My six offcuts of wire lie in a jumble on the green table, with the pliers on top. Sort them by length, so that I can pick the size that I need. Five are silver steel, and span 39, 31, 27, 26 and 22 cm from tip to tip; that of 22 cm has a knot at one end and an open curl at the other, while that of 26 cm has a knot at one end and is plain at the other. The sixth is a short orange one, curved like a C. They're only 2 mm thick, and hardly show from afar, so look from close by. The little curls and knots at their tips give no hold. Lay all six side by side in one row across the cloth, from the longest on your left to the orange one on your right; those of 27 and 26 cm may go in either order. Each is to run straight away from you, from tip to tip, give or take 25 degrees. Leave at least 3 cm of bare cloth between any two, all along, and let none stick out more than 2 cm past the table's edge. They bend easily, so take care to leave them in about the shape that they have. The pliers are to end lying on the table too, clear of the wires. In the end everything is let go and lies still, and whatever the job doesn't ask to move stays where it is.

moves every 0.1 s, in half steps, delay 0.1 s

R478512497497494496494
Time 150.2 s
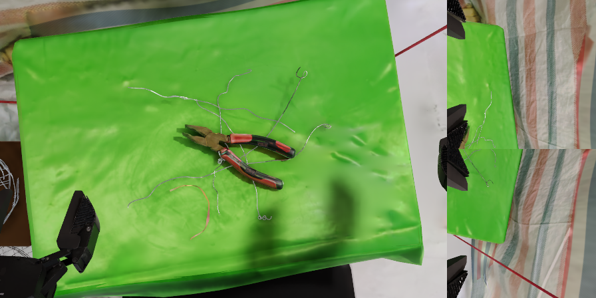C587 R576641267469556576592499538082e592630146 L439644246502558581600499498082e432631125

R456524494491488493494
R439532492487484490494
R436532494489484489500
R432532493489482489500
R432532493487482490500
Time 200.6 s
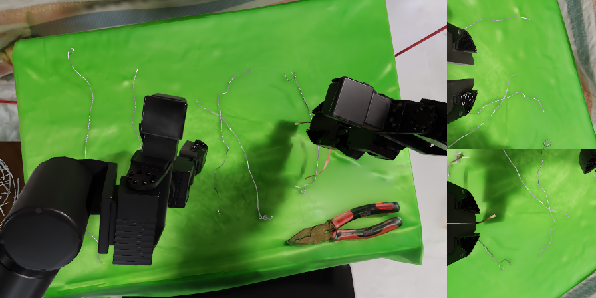C587 R537684270457589514530500595001e617576219 L480680260508591540598500481019e421626182

R568500537502508500500 L552516487498508502500
R570504535500508498500 L552518487496508499500
R566504535500508498500 L550518488498508500500
R541502525 L529510492
R534512519500504500500 L527512491498504502500e504494513
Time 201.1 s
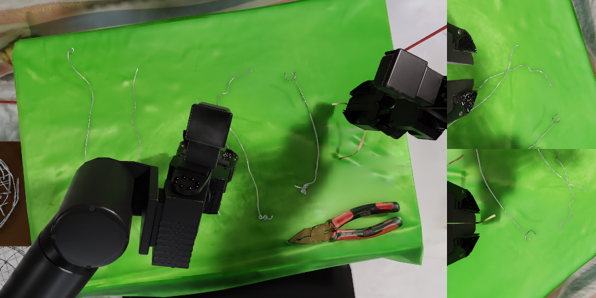C587 R553684277458589516536500593001e621575215 L492684257511592538597499474019e428628184

R532520516500504500500 L525518493498504502500e504494515
R538524517e501518492 L525518493498506502500
R523518509e501516494 L515512496
R509516505 L510510497
R505520505 L506514499
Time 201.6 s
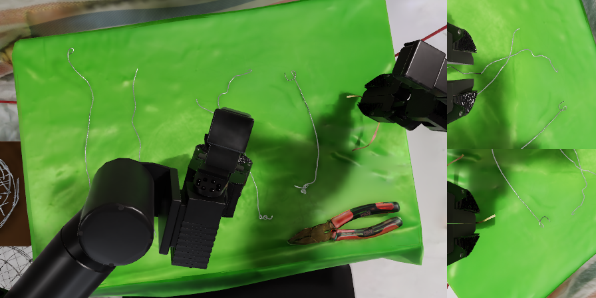C587 R559688281459590517538499593001e621578214 L497687256511593536596499471019e430627186

R504522502 L506516499
R504518501 L506514497e493494505
R504516501 L504512497e491494505
R502514500 L498510498
R504514501 L500510500
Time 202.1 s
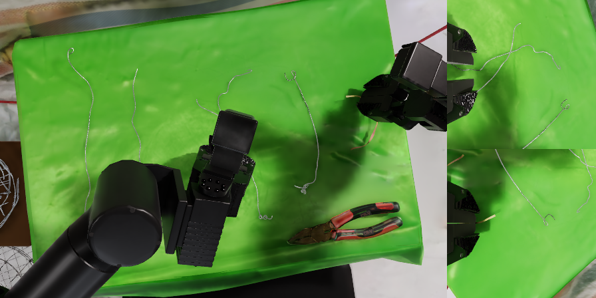C587 R560692281459589517538499593001e620579214 L499690256512593536596499471019e429627187

R504516501 L500510500
R502512500 L500508498
R502508500 L502504498
hold
hold
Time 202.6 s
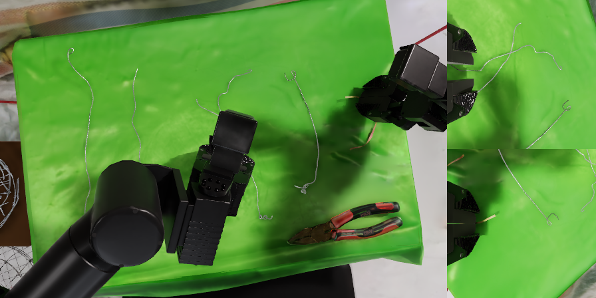C587 R560694281459589518538499592001e620580215 L498691256511593536596500471019e429627187

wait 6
L498506500
L496512499
L494514499500502500500
L492514499
L492514499
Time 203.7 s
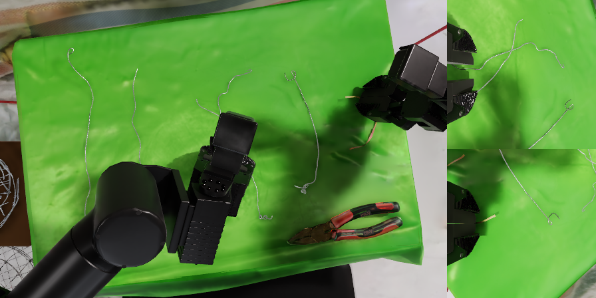C587 R560694282459590517538499592001e620581215 L499693256512593536596499471019e429627186

L496512499
L496510499
L496508499
L498508500
L498510500
